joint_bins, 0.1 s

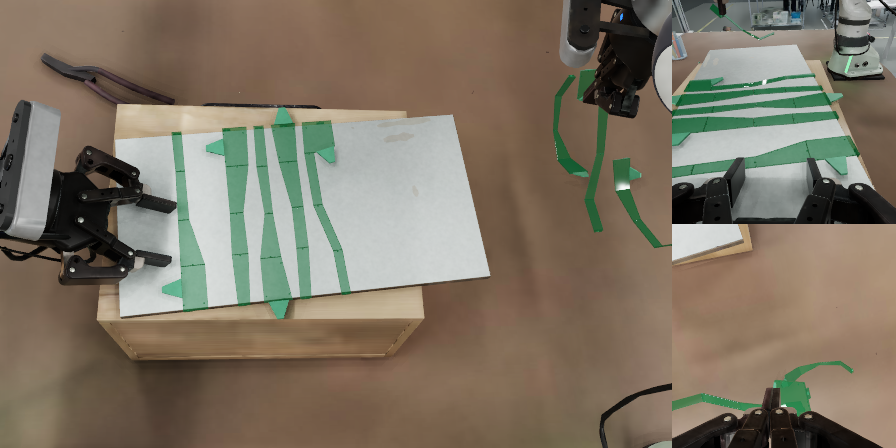R joints 30 -18 -8 -140 -9 126 -52, 431 -369 276, 11 -4 -99, 98 -17 11, 2. L joints -54 -13 8 -157 -106 142 139, 269 112 229, -1 -86 -50, -100 2 0, 57. Camera 0 1 917, 38 -10 -92, -2 -100 10

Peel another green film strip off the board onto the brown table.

125 136 122 123 129 140 118 1 128 128 128 128 128 128 128 164
